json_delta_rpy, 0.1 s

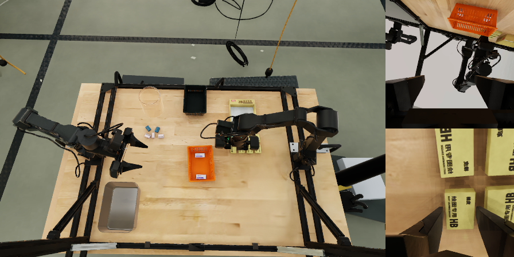R 43 -159 19, -5 3 -100, -3 -100 -3, 30. L -57 211 201, -15 -97 -21, 96 -10 -25, 80. Camera -295 25 1009, 40 0 -92, 2 -100 0

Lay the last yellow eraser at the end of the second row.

{"right": {"position": {"x": 0.7, "y": -0.4, "z": 5.3}, "grip": 0.53}}
